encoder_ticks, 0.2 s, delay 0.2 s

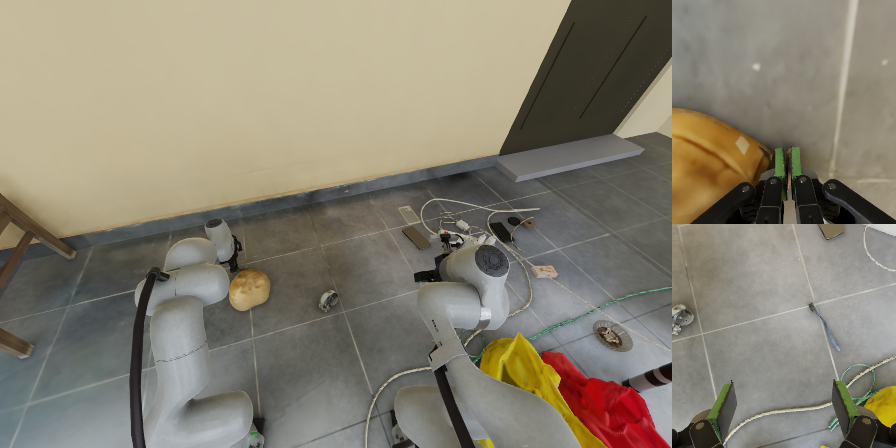R joints -3 -63 -7 -160 -4 124 -7, 347 -360 399, 46 -1 -89, 2 -100 2, 88. L joints 11 44 0 -93 0 138 -94, 677 437 24, 0 1 -100, 96 28 0, 7. Camera -123 -32 1154, 70 -3 -72, -5 -100 -1
2013,1336,1968,229,2007,3462,1968,88,2177,2554,2044,991,2046,3613,976,7

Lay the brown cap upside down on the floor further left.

2013,1336,1968,229,2007,3462,1968,88,2174,2551,2046,988,2044,3614,976,0
